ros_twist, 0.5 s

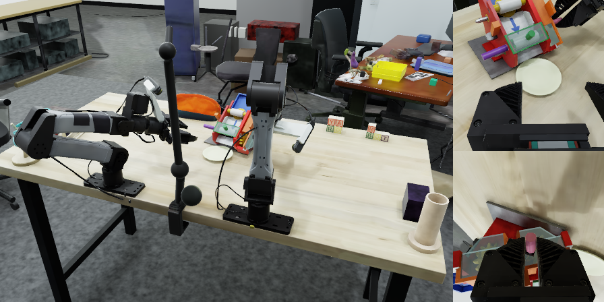R 377 -144 66, 45 30 -84, -89 17 -41, 15. L 228 78 131, 68 -66 -32, -70 -72 2, 93. Camera -879 -484 740, 81 31 -49, 36 -93 0

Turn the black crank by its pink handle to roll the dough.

right_twist: {linear: {x: 0.024, y: -0.008, z: 0.036}, angular: {x: 0.01, y: 0.01, z: 0.01}}
right_gripper: {position: 0.013}
left_twist: {linear: {x: 0.000, y: 0.000, z: 0.000}, angular: {x: 0.00, y: 0.00, z: 0.00}}
left_gripper: {position: 0.093}
